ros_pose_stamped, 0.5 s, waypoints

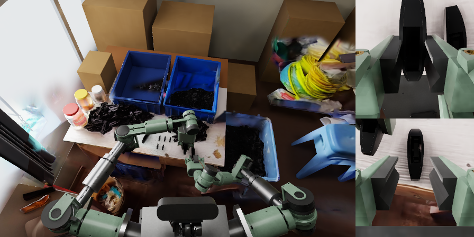R 379 -86 52, 71 0 -71, 0 -100 1, 30. L 448 -41 50, 0 0 -100, -18 -98 0, 18. Camera -117 36 1188, 56 -3 -83, -2 -100 1
right_pose: {position: {x: 0.3792, y: -0.0863, z: 0.0518}, orientation: {x: 0.924, y: 0.000, z: 0.383, w: 0.003}}
right_gripper: {position: 0.0297}
left_pose: {position: {x: 0.4480, y: -0.0410, z: 0.0505}, orientation: {x: -0.996, y: 0.088, z: 0.002, w: 0.001}}
left_gripper: {position: 0.0181}

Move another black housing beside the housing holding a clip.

right_pose: {position: {x: 0.3792, y: -0.0864, z: 0.0517}, orientation: {x: 0.924, y: 0.000, z: 0.383, w: 0.003}}
right_gripper: {position: 0.0319}
left_pose: {position: {x: 0.4499, y: -0.0400, z: 0.0253}, orientation: {x: -0.996, y: 0.090, z: 0.004, w: 0.001}}
left_gripper: {position: 0.0138}
